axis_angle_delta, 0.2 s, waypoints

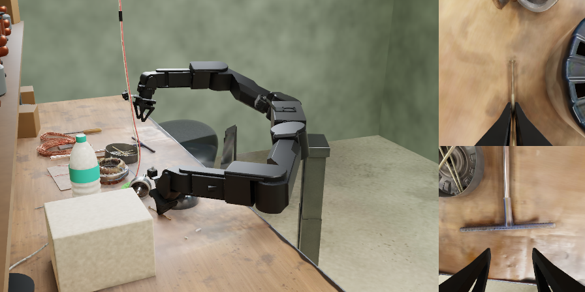R 722 -260 132, 21 15 -97, 57 -82 0, 48. L 532 379 14, 36 -33 -87, -69 -73 -1, 5. Base. Camera 255 1788 756, 6 -94 -34, -100 -6 0

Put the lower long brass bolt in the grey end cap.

right position: 0.0 0.0 0.0; rotation: 0.16 -0.35 -0.92 0.1; gripper: 5.0
left position: -0.1 0.0 -0.5; rotation: 0.08 1.00 -0.03 0.8; gripper: 0.0
